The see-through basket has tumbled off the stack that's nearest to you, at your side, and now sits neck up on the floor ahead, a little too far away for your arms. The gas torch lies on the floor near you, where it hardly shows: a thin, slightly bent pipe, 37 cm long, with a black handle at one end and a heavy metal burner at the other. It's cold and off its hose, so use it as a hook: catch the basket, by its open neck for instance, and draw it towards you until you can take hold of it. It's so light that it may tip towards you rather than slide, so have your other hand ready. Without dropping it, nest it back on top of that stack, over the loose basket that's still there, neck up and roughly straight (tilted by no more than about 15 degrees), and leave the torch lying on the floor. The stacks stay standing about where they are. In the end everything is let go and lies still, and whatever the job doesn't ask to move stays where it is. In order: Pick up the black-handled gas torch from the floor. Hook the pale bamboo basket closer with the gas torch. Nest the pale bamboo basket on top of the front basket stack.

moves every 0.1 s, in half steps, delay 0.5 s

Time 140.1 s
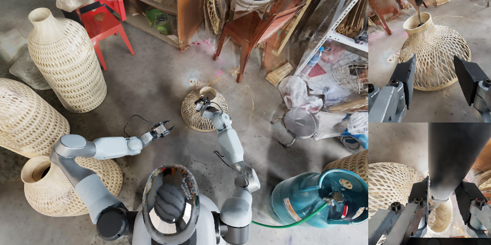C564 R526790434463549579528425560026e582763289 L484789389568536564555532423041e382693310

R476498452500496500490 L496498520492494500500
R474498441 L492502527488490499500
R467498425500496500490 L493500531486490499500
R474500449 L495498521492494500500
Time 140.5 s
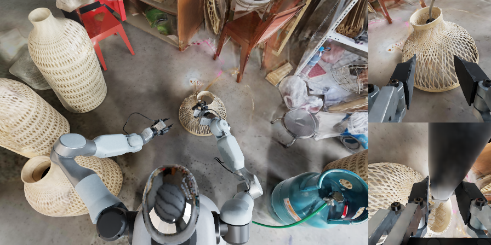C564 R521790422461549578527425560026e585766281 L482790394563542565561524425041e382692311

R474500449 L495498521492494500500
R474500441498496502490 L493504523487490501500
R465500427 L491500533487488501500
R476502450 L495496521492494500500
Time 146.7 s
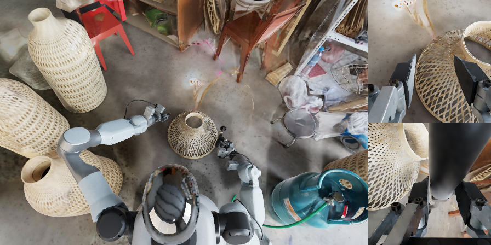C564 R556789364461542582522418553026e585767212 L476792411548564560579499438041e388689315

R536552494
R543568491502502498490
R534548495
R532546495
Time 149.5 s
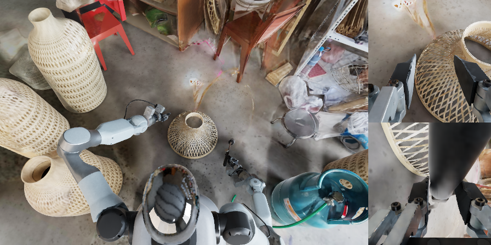C564 R575841352459549577490414550026e598758214 L476792411548564560579499438041e388689315

R505492507
R503494505
R501496504
R502498502
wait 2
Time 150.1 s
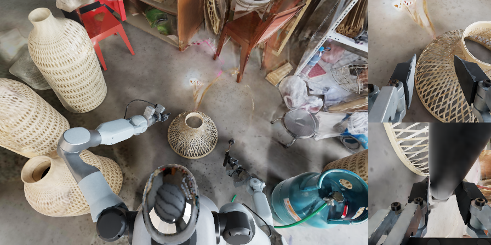C564 R575841352459549577489414550026e600757215 L476792411548564560579499438041e388689315

hold
R495514493501492486490 L521512505
R489528483500482471490 L545526510
R482536478499480467490 L558534509
R480536479501480467490 L553534512
R480538477501482466490 L552534514
R484540478500482465490 L554534514
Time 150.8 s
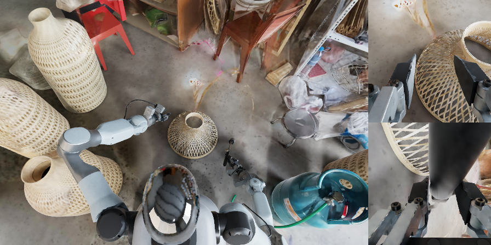C564 R576841352460550577485414548026e601757215 L477793412548564560579499439041e390690317

R485544476500482465490 L554532514
R489546477500482465490 L552532516
R491548477501484466490 L552532516
R495548478502486464490 L550534515
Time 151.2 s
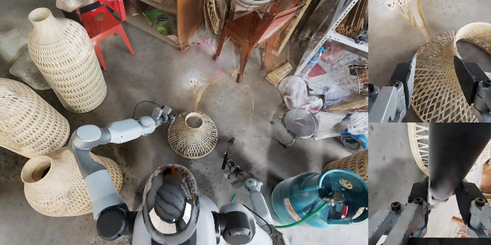C564 R574848348463558572461420545026e603755216 L487800413548564560578499438041e397695321

R496552479502488464490 L545536518
R497554477502488464490 L540536521
R500556480502488464490 L529540525e553530512
R505556479502490462490 L523542528e549530509
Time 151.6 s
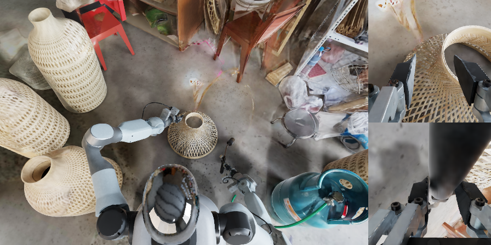C564 R572856344470566569436433537026e603755217 L499806415548564560578499438041e407701326

R507558479502490462490 L510544527
R507562479500492461490 L505542524
R510558482501494466490 L502536519
R510552482500496471490 L501530515
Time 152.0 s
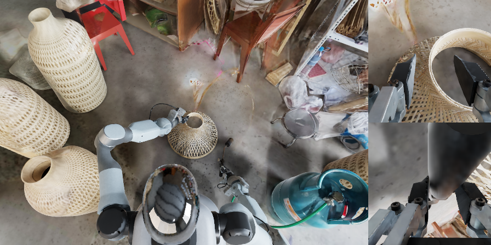C564 R572866341483571568416454527026e602757218 L510815418549564560578498438041e418709329

R515546481499496475490 L498524510
R512532484499498485490 L499514506
R512528484499500487490 L499510506
R511528486499500485490 L501510504
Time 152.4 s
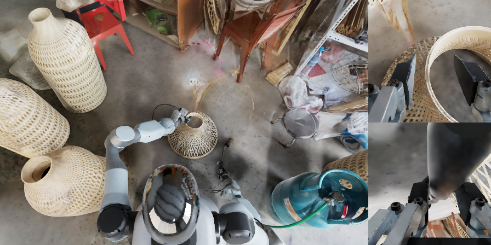C564 R573874339496571570406474521026e598761220 L513822422548564560579498438041e425714330

R509526486499500485490 L499512504
R509524486499500487490e495506511 L500510502
R511520488498500489490e498504510 L499508504
R511520488498498489490 L500508502
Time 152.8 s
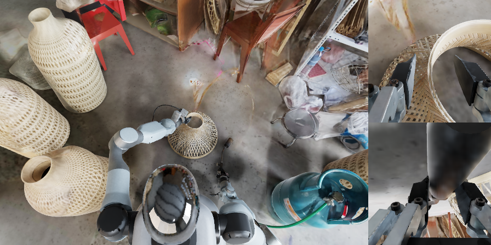C564 R574880338504570571402488517026e594765223 L513826424548564560579499438041e429719329

R511520488498500489490 L500508502
R509520488498500491490 L500508502e512498503
R507516487499500494490 L500506502e512496503
R507512487
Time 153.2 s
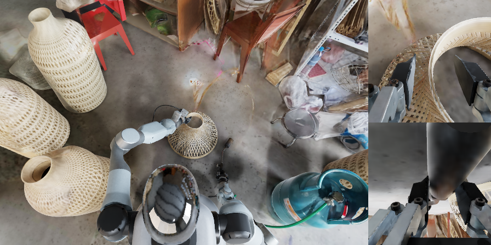C564 R575883338508569572401495516026e593767224 L513828424548564560579499439041e430720329

R506508489 L497498503
R506508491 L497498503
R504508491 L498498502
R504506491
